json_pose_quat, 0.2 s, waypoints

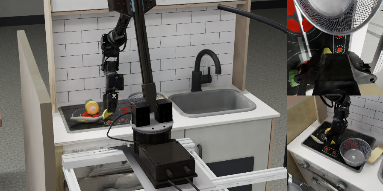R 258 33 33, -37 13 -92, -93 2 38, 45. Camera -1036 367 577, 89 -30 -36, -32 -95 0
{"arm": {"position": [0.258, 0.033, 0.033], "rotation": [0.091, 0.677, -0.708, -0.178], "gripper": 0.045}}

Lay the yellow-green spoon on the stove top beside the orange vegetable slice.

{"arm": {"position": [0.263, 0.029, 0.072], "rotation": [0.087, 0.673, -0.715, -0.166], "gripper": 0.046}}
